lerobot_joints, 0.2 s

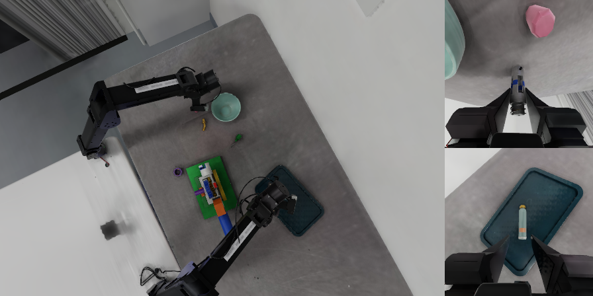R joints 15 135 116 -42 16 54, 561 -200 53, 48 -19 -85, -62 -76 -18, 42. L joints -4 129 109 -55 -26 115, 498 354 59, 22 45 -87, -90 44 1, 26. Camera 413 -17 936, 5 10 -99, 88 -47 0
{"right_j1.pos": 15.1, "right_j2.pos": 135.4, "right_j3.pos": 116.0, "right_j4.pos": -42.1, "right_j5.pos": 15.7, "right_j6.pos": 53.9, "right_grip.pos": 49, "left_j1.pos": -4.0, "left_j2.pos": 129.5, "left_j3.pos": 108.5, "left_j4.pos": -55.1, "left_j5.pos": -26.1, "left_j6.pos": 114.9, "left_grip.pos": 31}

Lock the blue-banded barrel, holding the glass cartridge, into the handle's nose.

{"right_j1.pos": 14.9, "right_j2.pos": 137.1, "right_j3.pos": 116.0, "right_j4.pos": -40.6, "right_j5.pos": 16.5, "right_j6.pos": 53.9, "right_grip.pos": 48, "left_j1.pos": -4.0, "left_j2.pos": 129.6, "left_j3.pos": 108.4, "left_j4.pos": -54.8, "left_j5.pos": -25.7, "left_j6.pos": 114.8, "left_grip.pos": 0}
